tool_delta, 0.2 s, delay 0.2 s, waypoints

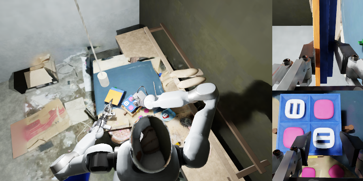R -22 1183 568, -36 84 41, 70 -5 71, 45. L -223 1195 586, 35 -5 94, 2 100 4, 27. Camera 1342, -1 87 50, 100 2 0

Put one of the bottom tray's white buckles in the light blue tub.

R481501524499500500499 L500500500500500500473
